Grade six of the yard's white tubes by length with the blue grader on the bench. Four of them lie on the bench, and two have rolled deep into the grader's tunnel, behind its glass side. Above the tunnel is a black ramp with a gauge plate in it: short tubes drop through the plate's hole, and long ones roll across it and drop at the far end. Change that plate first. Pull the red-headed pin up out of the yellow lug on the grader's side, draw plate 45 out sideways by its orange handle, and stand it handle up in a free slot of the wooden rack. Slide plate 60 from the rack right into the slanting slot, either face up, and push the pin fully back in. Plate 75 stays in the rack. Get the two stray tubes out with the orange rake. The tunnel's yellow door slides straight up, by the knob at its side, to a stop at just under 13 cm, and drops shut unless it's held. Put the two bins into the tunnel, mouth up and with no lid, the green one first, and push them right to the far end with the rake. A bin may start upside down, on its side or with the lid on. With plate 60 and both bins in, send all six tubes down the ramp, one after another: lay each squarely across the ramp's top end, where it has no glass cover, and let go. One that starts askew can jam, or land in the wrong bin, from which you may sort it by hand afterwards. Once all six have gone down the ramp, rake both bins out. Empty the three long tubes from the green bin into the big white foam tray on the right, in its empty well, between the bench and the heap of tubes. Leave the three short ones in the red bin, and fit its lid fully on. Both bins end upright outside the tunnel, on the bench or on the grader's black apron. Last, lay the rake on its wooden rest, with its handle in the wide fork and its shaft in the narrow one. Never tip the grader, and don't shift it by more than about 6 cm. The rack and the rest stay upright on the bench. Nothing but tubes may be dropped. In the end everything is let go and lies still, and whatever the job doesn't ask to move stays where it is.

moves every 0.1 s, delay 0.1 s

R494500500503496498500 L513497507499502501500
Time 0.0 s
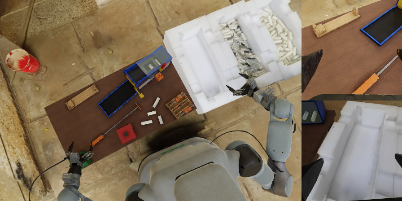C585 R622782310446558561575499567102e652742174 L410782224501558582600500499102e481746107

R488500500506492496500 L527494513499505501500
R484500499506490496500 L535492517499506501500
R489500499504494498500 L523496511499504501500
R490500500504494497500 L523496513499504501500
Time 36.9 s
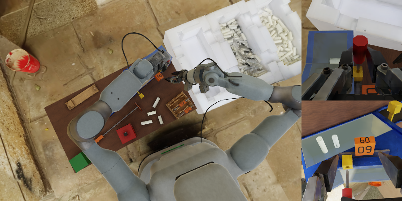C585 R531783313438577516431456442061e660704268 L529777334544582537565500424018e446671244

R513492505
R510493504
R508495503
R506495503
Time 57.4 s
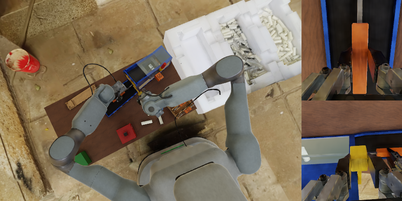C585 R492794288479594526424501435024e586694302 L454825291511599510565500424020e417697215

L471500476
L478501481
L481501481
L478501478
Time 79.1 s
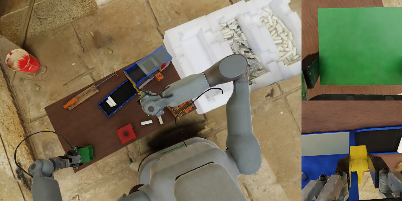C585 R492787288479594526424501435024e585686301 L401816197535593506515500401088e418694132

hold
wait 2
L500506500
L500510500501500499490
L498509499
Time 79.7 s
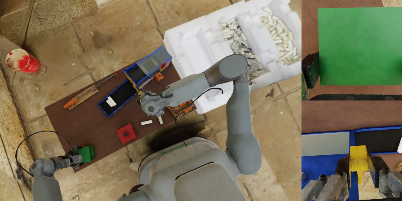C585 R492787288479594526424501435024e585686301 L402817198536593506515500401088e418694133

L497508498
L498507499
L499504499
L498502499500500500514
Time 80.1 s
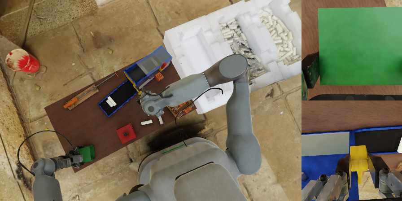C585 R492787288479594526424501435024e585686301 L402820197537593506515501401088e417694136

L498501499500500500514
L498501499500499500512
L499500499500499500505
hold
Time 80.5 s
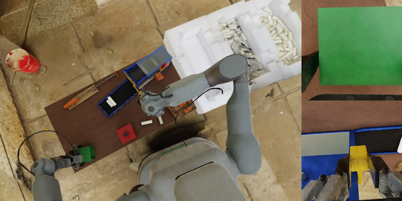C585 R492787288479594526424501435024e585686301 L402820197537593506515501401100e417694135

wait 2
L499500499499500507500
L499500500497500515500
L506497506499501517500
L508496508499501517500
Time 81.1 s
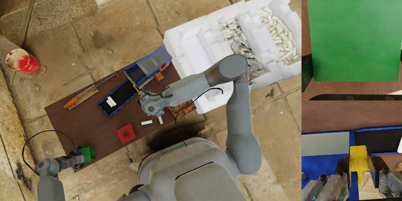C585 R492787288479594526424501435024e585686301 L400821195522597502516499401100e419694131

L508497507499501517500
L508498507499502517500
L508499505498501516500e501493499
L508500503498501516500e496492505
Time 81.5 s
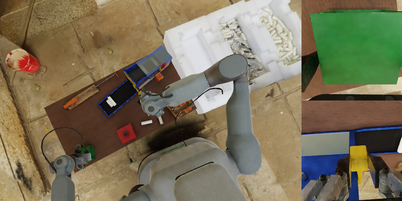C585 R492787288479594526424501435024e585686301 L400820196496600499517500401100e423694125

L507500503498502517500
L509500502497502517500
L509501503497502516500
L509502502497501516500
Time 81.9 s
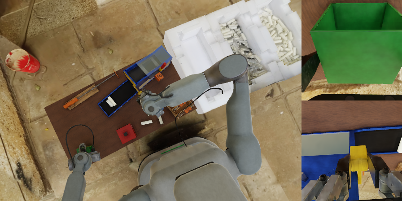C585 R492787288479594526424501435024e585686301 L400820197469595496517501401100e420692129

L507502500498501509500
L507502499
hold
hold
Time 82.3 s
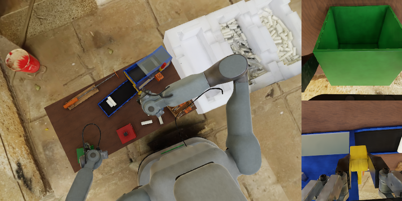C585 R492787288479594526424501435024e585686301 L401820197459591494516500401100e417692135

hold
L501500500500500500460
L501500500500500500460
L500500500500500500460
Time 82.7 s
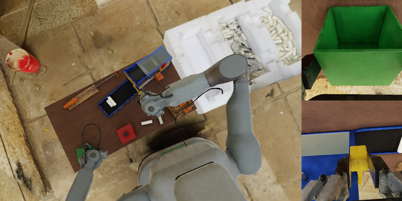C585 R492787288479594526424501435024e585686301 L401820197459591494516500401090e417692135

L500500500500500500460
L500500500500500500460
L500500500500500500460
L503487511502497492490
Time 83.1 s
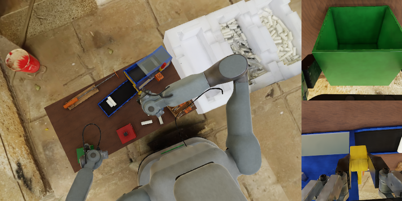C585 R492787288479594526424501435024e585686301 L402820197459591494516500401088e417692134

L506473522504495485490
L501472536506494487490
L500480540506494489490
L501488534505496491490
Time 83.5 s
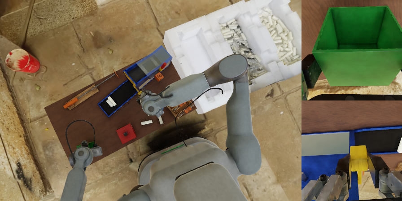C585 R492787288479594526424501435024e585686301 L406813205478597495522500403088e419693131

L500489533505496491490
L504490535505495489490
L502489534505496490490
L502490534504496491490
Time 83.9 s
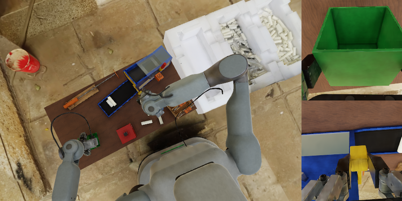C585 R492787288479594526424501435024e585686301 L410809218494600501529502404088e416693137

L503491536504495490490
L502491535505496490490
L502491534505495490490
L505492536505495490490
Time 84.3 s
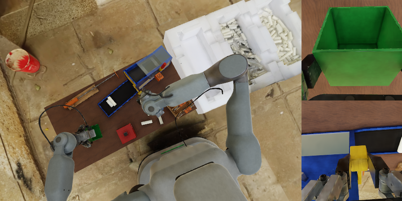C585 R492787288479594526424501435024e585686301 L413806231511599506535502406088e413693145

L504492535505496491490
L506494533505495490490
L509495534505494489490
L509496532505495491490e496507516
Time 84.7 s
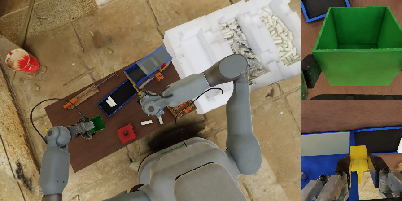C585 R492787288479594526424501435024e585686301 L418803244526596514542502409088e410693153

L510496532505496491490e497509515
L515497533506495489490
L513498533506495490490
L514500530505495491490
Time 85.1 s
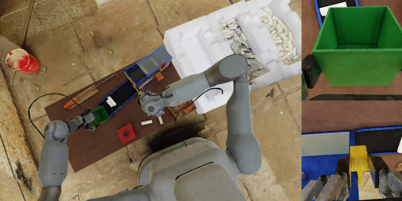C585 R492787288479594526424501435024e585686301 L425802257539589523548502412088e409695159

L518501531506495490490
L520501531506496490490
L520504528506495491490
L523504529507495491490
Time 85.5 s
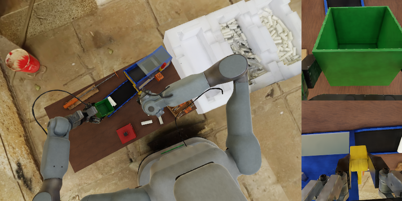C585 R492787288479594526424501435024e585686301 L433802269549581533554501416088e408698166

L525506526506496491490e501516510
L515503517504497495490e501513506
L515503518504497495490
L521504523506496492490
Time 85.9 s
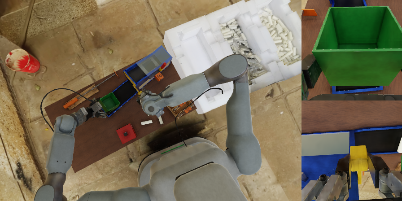C585 R492787288479594526424501435024e585686301 L441804277555573541559501419088e408702170

L528507527507496491490
L515506516504497495490
L515506516504498494490
L519508523507497492490
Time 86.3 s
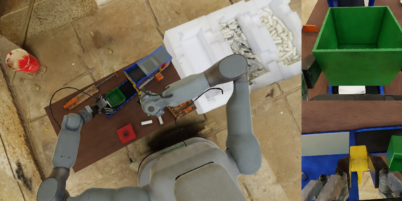C585 R492787288479594526424501435024e585686301 L450807285560563548562501422088e409707174

L524512523507497491490e506526515
L514509515504498494490e505521508
L509508514504499495490
L508507514505499495490
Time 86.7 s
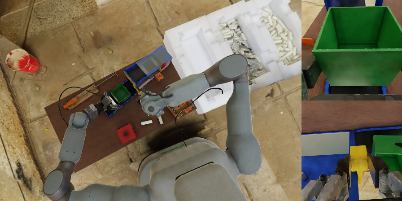C585 R492787288479594526424501435024e585686301 L458810292565553554564500423088e410714179

L509509511504499496490
L505508509503499497490
L505505509503499497490
L504504508503500498490
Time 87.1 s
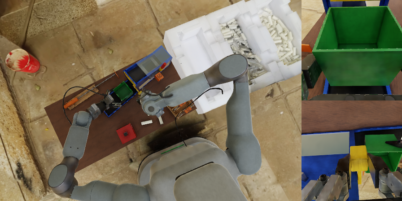C585 R492787288479594526424501435024e585686301 L462814295568546557564500424088e412719183

L502503507
L502501507502499498490
L503501506502499498490
L503503505502500498490
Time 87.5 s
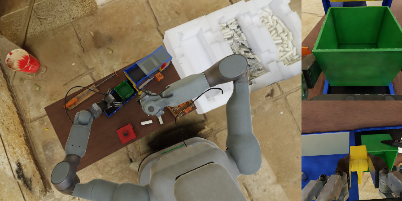C585 R492787288479594526424501435024e585686301 L463815297569543558565500424088e413722185

L502502506
L500501505
L500498504
L500497503
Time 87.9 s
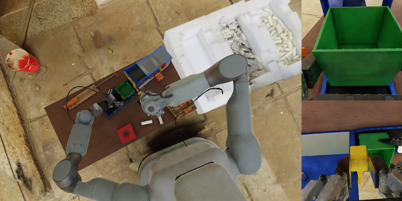C585 R492787288479594526424501435024e585686301 L464817298569542559564500424088e414724187

L500497503
L500498503
L499498503
L499498503
L499498503
L500498503
L500497503
L500498503
L500498503
L500498502
L500498502
L500504502
L500510502
L500512501
L499510501
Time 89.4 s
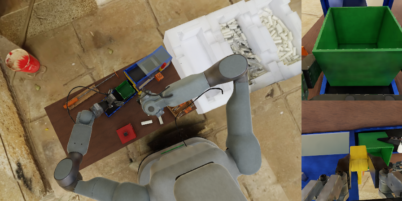C585 R492787288479594526424501435024e585686301 L464819298570541559564501424088e415725187

L499505501500500499514
L500502501500500499514
L499501501501500500512
L500500501500500500505
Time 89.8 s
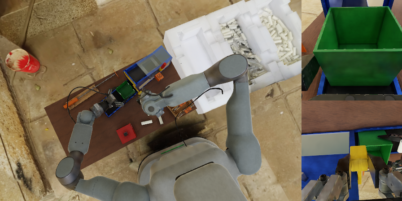C585 R492787288479594526424501435024e585686301 L464820298570540559564500423098e416727189

hold
hold
hold
L490493493
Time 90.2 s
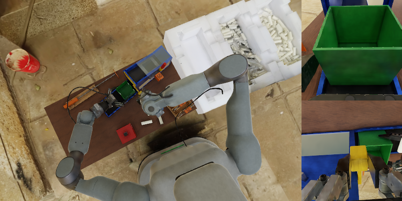C585 R492787288479594526424501435024e585686301 L464821298570541559564500424100e415727188

L479487483
L471485479e493491472
L482489486e497497479
L489489483500500501500
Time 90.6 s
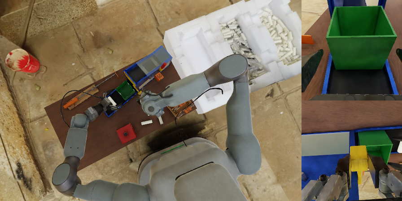C585 R492787288479594526424501435024e585686301 L456816292570541559564500423100e413723181

L491486473499501503500
L488483468498501504500
L495488482
L502489481497502503500
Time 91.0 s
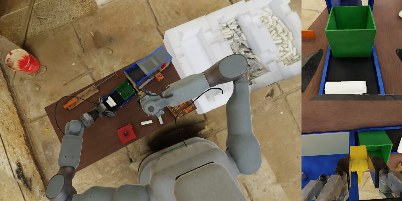C585 R492787288479594526424501435024e585686301 L452811283568544558564502423100e411717172

L505488471495503506500
L503483466496503507500
L506488478498503504500
L507489477497504505500
